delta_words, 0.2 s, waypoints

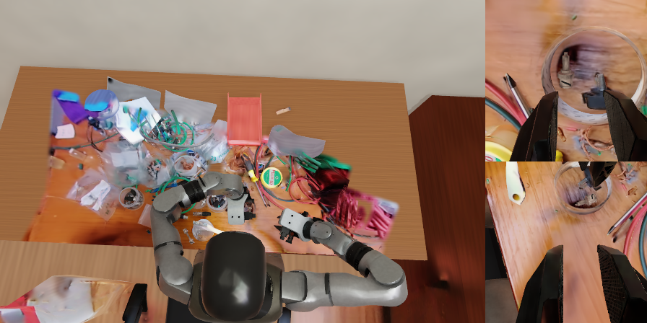R 117 934 113, -65 71 27, 39 0 92, 21. L 14 1004 176, 22 96 -16, -97 23 1, 30. Camera 1051, 1 95 31, 100 -1 0

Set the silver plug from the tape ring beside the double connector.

R right 0 tipaway 0 close 1 L right 1 up 1 tipaway 0 open 1
